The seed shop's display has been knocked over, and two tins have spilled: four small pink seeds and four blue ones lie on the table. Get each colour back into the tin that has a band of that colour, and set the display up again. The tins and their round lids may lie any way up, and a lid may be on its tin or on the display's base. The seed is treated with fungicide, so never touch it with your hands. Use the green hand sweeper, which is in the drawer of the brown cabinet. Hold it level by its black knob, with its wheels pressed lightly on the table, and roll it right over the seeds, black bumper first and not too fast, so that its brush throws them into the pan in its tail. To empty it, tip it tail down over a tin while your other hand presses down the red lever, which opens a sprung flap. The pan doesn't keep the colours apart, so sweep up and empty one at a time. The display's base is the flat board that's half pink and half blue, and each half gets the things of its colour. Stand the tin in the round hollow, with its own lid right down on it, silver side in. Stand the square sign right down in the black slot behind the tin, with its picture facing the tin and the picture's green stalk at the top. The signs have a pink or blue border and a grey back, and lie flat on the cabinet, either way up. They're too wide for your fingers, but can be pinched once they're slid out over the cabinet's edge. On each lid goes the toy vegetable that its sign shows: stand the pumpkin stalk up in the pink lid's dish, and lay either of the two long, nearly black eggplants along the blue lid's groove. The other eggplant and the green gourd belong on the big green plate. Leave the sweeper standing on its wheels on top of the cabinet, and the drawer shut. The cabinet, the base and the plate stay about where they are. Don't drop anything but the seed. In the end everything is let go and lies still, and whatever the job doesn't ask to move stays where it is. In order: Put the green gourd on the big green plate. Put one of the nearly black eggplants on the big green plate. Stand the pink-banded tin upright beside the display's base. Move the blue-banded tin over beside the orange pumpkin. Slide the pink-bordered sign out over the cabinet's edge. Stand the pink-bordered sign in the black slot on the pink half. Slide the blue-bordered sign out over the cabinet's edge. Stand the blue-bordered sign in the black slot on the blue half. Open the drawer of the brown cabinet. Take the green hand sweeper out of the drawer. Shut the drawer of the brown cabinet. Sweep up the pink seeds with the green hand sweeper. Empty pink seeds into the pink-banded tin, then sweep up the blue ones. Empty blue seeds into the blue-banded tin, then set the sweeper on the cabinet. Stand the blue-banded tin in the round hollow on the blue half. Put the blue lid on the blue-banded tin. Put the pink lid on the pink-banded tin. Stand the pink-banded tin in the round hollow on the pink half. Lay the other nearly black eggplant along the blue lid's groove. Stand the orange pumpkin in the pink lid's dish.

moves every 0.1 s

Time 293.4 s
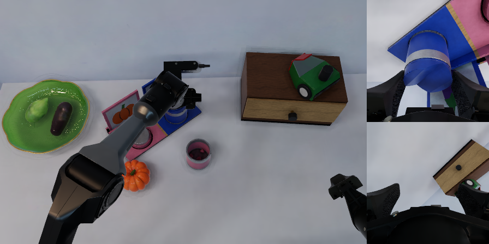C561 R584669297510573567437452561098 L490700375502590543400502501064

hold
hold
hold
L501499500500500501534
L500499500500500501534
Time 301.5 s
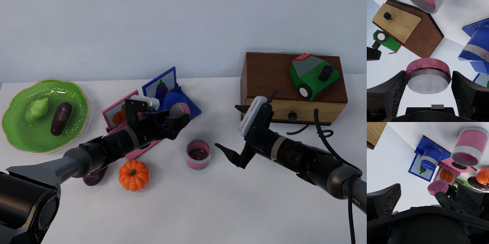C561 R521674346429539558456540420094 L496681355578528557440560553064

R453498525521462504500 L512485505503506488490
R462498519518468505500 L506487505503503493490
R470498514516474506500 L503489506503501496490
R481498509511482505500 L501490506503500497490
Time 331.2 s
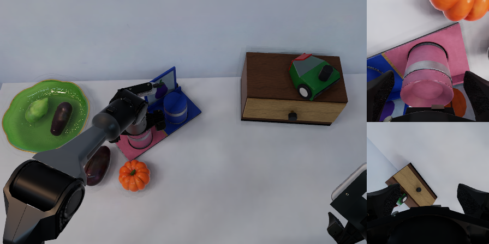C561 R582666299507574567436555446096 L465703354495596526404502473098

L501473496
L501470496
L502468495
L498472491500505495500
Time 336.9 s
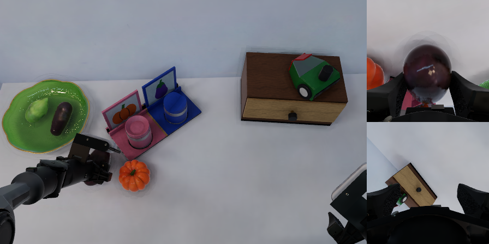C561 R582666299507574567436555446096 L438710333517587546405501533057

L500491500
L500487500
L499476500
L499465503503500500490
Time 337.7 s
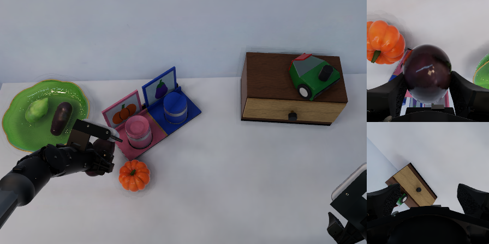C561 R582666299507574567436555446096 L446692334523585547408504540057

L543445532509508497490
L549454539507508497490
L554466547504508498490
L557477550502507499490
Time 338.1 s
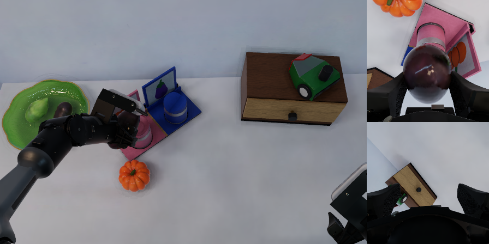C561 R582666299507574567436555446096 L463681347530583547413504550057

L557486553502505500490
L557490554502504500490
L552494553502502501490
L549497552501501501490
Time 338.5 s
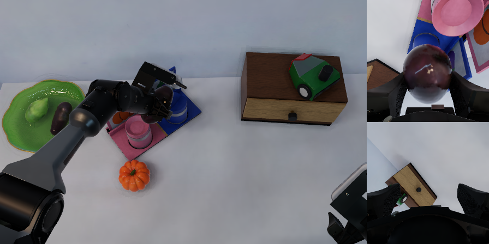C561 R582666299507574567436555446096 L482683365531585543416503555057

L536500541500499502490
L525502531500498503490
L512501519501497502490
L505498513503498500490
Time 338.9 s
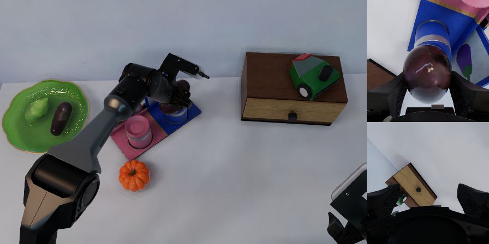C561 R582666299507574567436555446096 L491690373527588539416502554057

L500491509504499498490
L500485509505499498490
L500483509505499497490
L500483509505499497490
L500483508505499497490
L500483508505499497490
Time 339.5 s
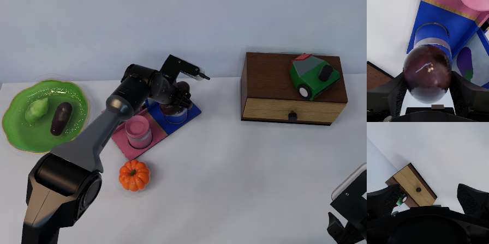C561 R582666299507574567436555446096 L491691373526589538416502554057

L500484508505499498490
L499485507504500498490
L499488505503500498490
L499492503
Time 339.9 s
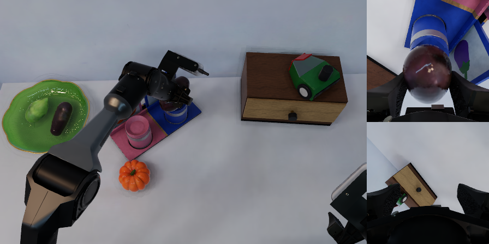C561 R582666299507574567436555446096 L490688375527587541415501553057

L501496500
L501499499
hold
hold
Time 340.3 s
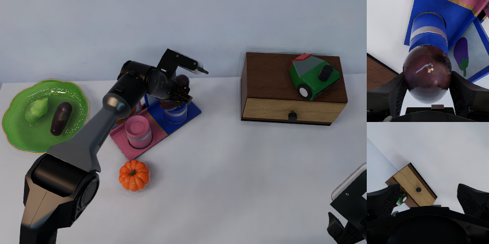C561 R582666299507574567436555446096 L491687375528586542415502553057

hold
hold
L500503499500499501490
L500506499
L499507499500499502490
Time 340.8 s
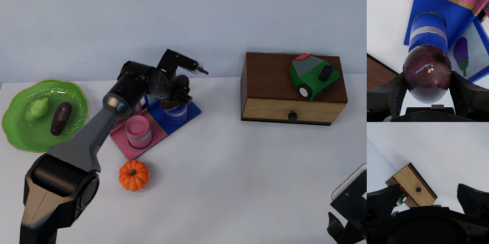C561 R582666299507574567436555446096 L490687375528586543415501553057

L498508499
L499509499
L499511499
L500512499
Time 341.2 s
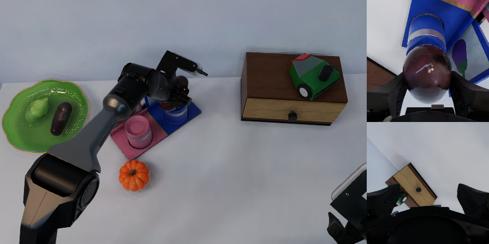C561 R582666299507574567436555446096 L490689376527586543415500553057

L500514499
L500514499
L500515499
L500513498
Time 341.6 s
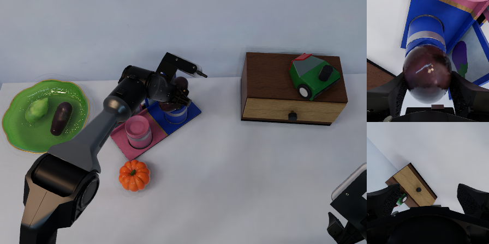C561 R582666299507574567436555446096 L490690376527586544415500552057

L500512498
L501511498499499501534
L501510498499499501534
L501510498498499501523
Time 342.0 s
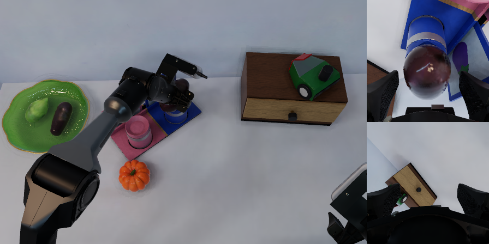C561 R582666299507574567436555446096 L490691376527586544415500552087

L500509498498499502505
L499508498
L499506499
L499503499
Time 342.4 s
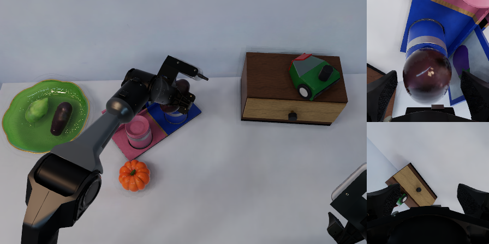C561 R582666299507574567436555446096 L490693375525586544414499551090

hold
hold
hold
hold
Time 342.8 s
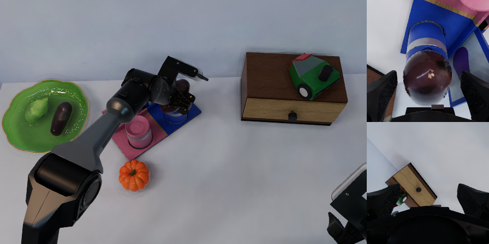C561 R582666299507574567436555446096 L490693375525587543414500551090

hold
hold
L500493499
L499486497
L498477495
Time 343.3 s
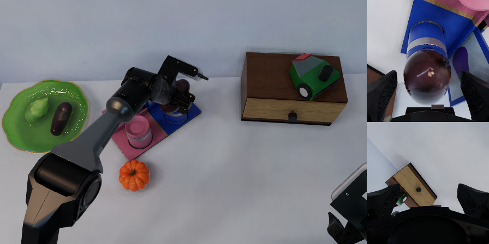C561 R582666299507574567436555446096 L489692375525587542414500551090

L497468494
L497459494
L498455495
L494465488499492498500
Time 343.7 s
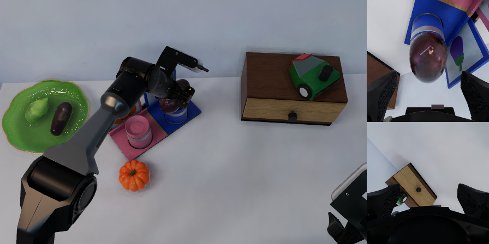C561 R582666299507574567436555446096 L489681373525587542414500551090

L490475480497484497500
L480491464491472498500
L472505449486465499500
L466517440484460500507
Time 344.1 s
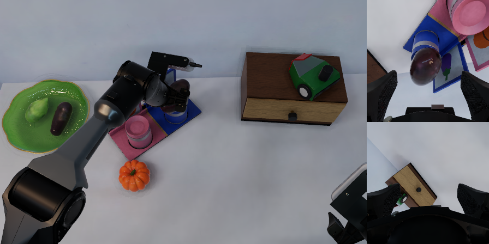C561 R582666299507574567436555446096 L483679360513591539402505521092

L462523437484458500507
L461526438486456501507
L460528439488455502500
L464528444492456502500
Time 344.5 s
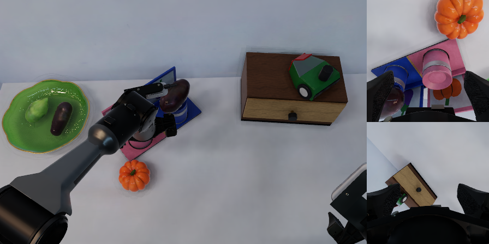C561 R582666299507574567436555446096 L472687339495596526404502471099

L467528449495457502500
L475524462498464500500
L482520473501469499500
L490513485503479498500
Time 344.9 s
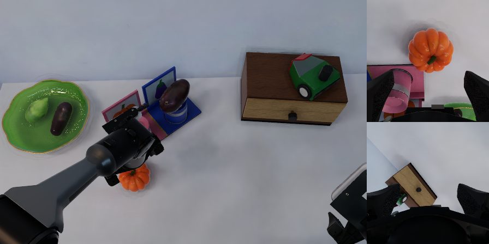C561 R582666299507574567436555446096 L464695325483597518424499435099

L495508492504486498500
L498503496503493499500
L499500498502497499500
hold
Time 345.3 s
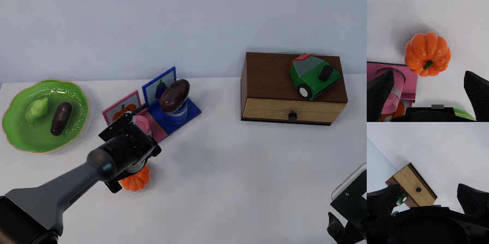C561 R582666299507574567436555446096 L464697324482597519430501428099

hold
hold
hold
hold
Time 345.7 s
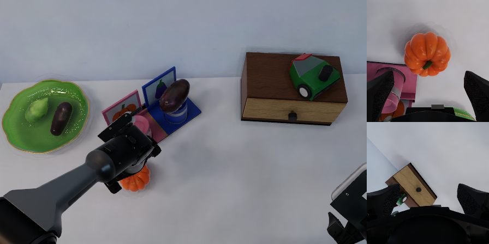C561 R582666299507574567436555446096 L464697324483597519430502429099

hold
hold
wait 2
L500506500
L500512500
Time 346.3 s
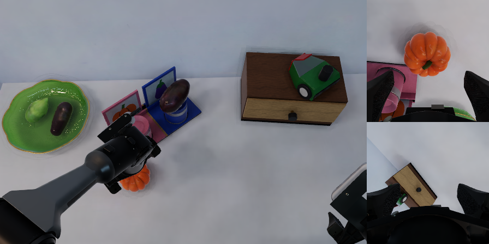C561 R582666299507574567436555446096 L464697324483597520430502429099

L500521501
L500529501
L500534500
L500535500
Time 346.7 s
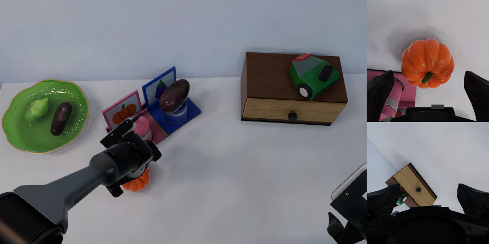C561 R582666299507574567436555446096 L463705324483596520430503429099

L501528500
L501522500
L501514500
L500509499
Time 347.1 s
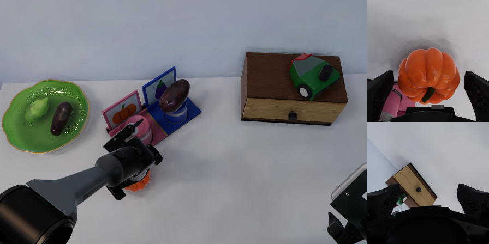C561 R582666299507574567436555446096 L464710325484596521430503429099

L499506498499501501464
L499505498498501501464
L499505498498500501479
L499505498498500501484
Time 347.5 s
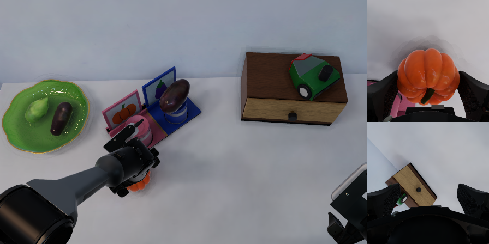C561 R582666299507574567436555446096 L464711324484596521430503429079

L500504499499500501485
L500504499499500501485
L500504499
L500503499
L499503499
L499503498
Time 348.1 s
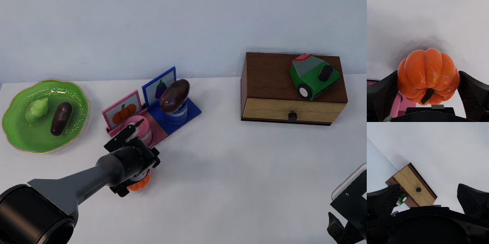C561 R582666299507574567436555446096 L464711325483596521430503429079

L499503498
L499503498
L499503498
L499503498
L499503498
L499503498
L499503498
L499503498
L499503498
L499500498
L499498498
L499494498
L500489499
L500481498
L500473499
L501471501
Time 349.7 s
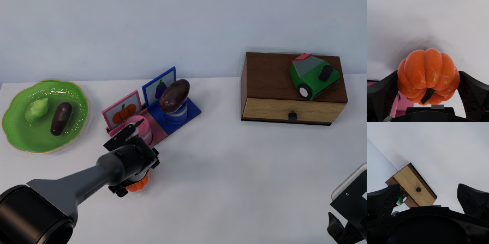C561 R582666299507574567436555446096 L463708323481597518429500429079

L502472502502500498490
L502478502502500497490
L501483502502499497490
L502485503502499498490
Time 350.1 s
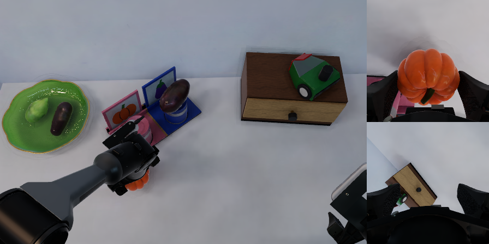C561 R582666299507574567436555446096 L464706323482597518429500429079

L502486503503499498490
L501486503503500498490
L501487503503500498490
L501483503502502499490
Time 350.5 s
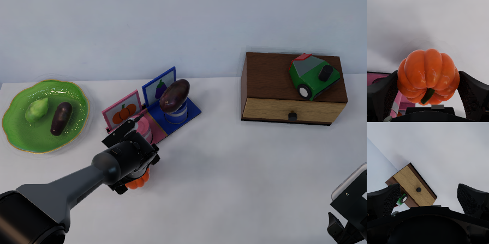C561 R582666299507574567436555446096 L464703324483597519429502429079

L500481504500504500490
L501468507498511501490
L502455510497517501490
L502451517497522501490
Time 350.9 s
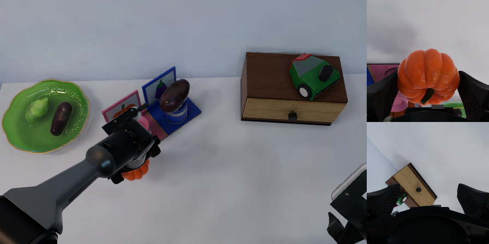C561 R582666299507574567436555446096 L465693327485597520420500440079

L502452522498525500490
L501465532500526500490
L501475541501527500490
L502490552503529500490
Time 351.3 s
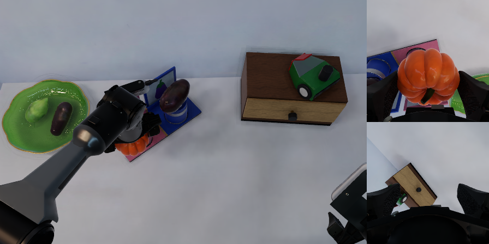C561 R582666299507574567436555446096 L465680339492597524406501465079

L502503558504531500490
L502512548503528499490
L503515538502524499490
L503515522502515499490
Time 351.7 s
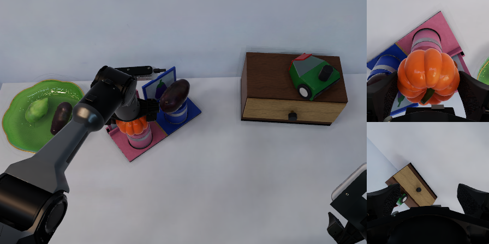C561 R582666299507574567436555446096 L464683352500597525400501495079

L502513513502508499490
L502508508502503499490
L501506505
L500505503
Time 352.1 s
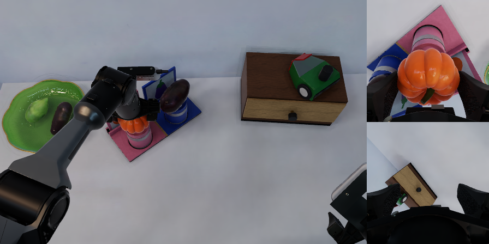C561 R582666299507574567436555446096 L465685354501597526400501499079

L500504503
L500504503
L500504503
L500504503
L499503502
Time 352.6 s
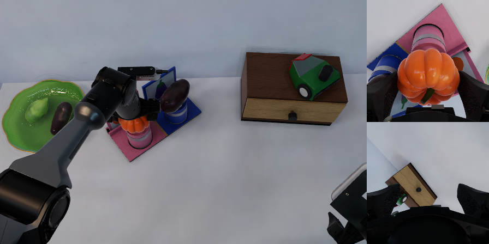C561 R582666299507574567436555446096 L465686355502596527400502499079

hold
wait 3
L501502500
L502504500
L502506500
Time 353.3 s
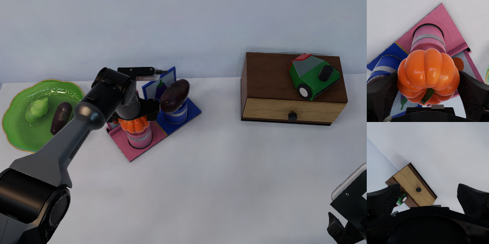C561 R582666299507574567436555446096 L465687355502596527400502499079

L502508500
L502509500
L502509500
L502508500
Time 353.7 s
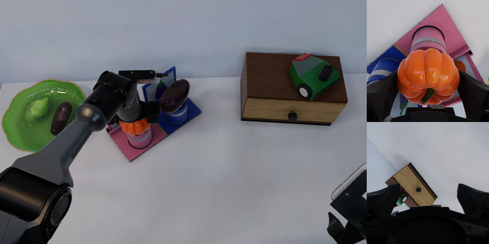C561 R582666299507574567436555446096 L465690355502596526400502500079

L502507500
L502504500
L501502500
L501500500500500500522
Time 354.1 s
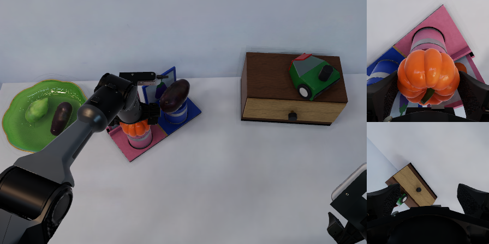C561 R582666299507574567436555446096 L465691355502596526400502500082

L502500499500500500522
L501500499500500500514
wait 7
L500492500
L500485499
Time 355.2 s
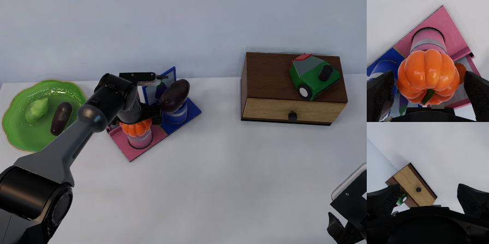C561 R582666299507574567436555446096 L465691355502596526400502500099

L500475497
L500466496
L500460495
L500459495
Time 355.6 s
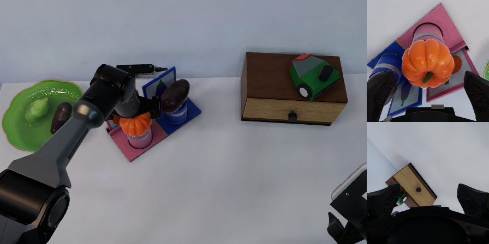C561 R582666299507574567436555446096 L465683355501596526400502499099

L497461492502501498500
L495463489505500496500
L483469476506498494500
L471476465506495492500
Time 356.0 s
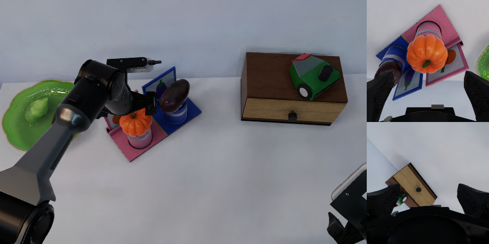C561 R582666299507574567436555446096 L463672349505595531400506497099

L459485454506491492500
L453490448506489492500
L450494444507487493500
L450496443508487494500
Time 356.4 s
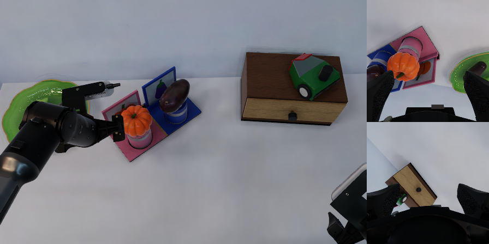C561 R582666299507574567436555446096 L447670330508593537402514485099

L450498442510485495500
L450499442512484496500
L452500445514483498500
L453502447516483500500
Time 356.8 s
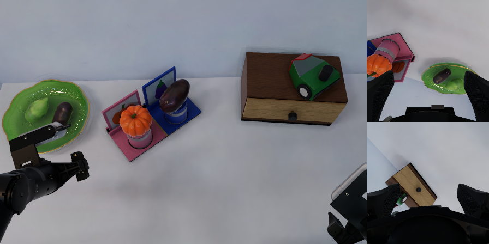C561 R582666299507574567436555446096 L431670309503587550407521469099

L461502455515484501500
L466502463514486503500
L476500475511490503500
L483499484508493503500
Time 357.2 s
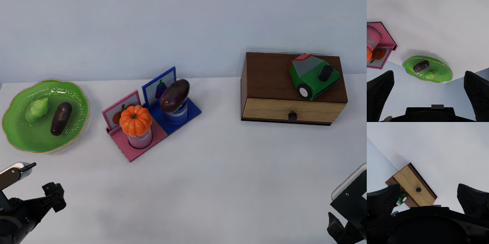C561 R582666299507574567436555446096 L422671296493578562413525458099

L491497493505497503500
L495498498502499502500
L497498500
L498498500
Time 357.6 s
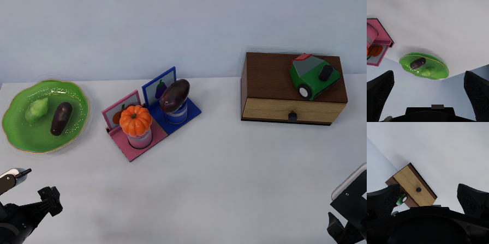C561 R582666299507574567436555446096 L421671295491577563414525457099

L498498500
L498498501
L498498501
hold
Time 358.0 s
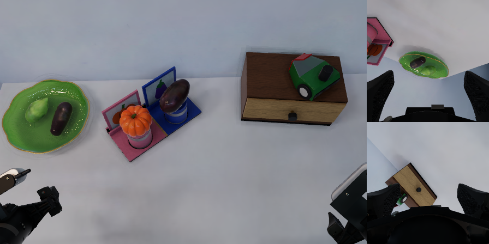C561 R582666299507574567436555446096 L420671295490576564413525457099

hold
hold
hold
hold
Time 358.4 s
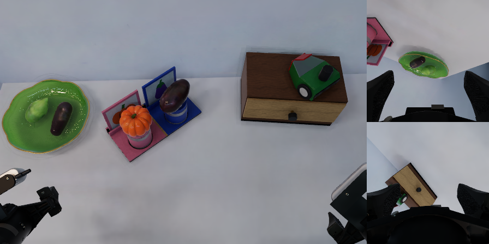C561 R582666299507574567436555446096 L420671295490576564413524457099

hold
hold
hold
hold
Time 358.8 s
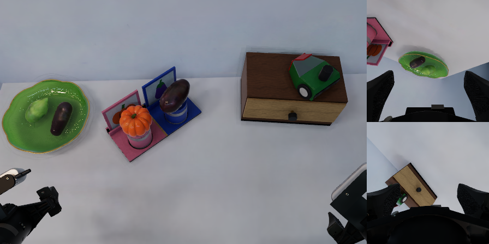C561 R582666299507574567436555446096 L420671295490576564413524457099

hold
hold
hold
hold
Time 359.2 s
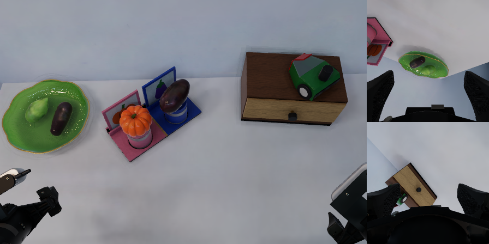C561 R582666299507574567436555446096 L420671295490576564413524457099

hold
hold
hold
hold
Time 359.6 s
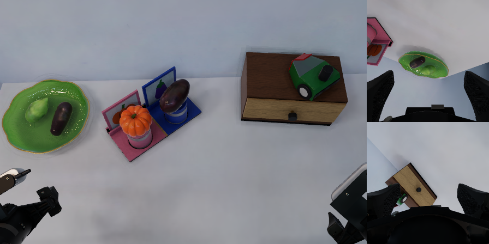C561 R582666299507574567436555446096 L420671295490576564413524457099

done
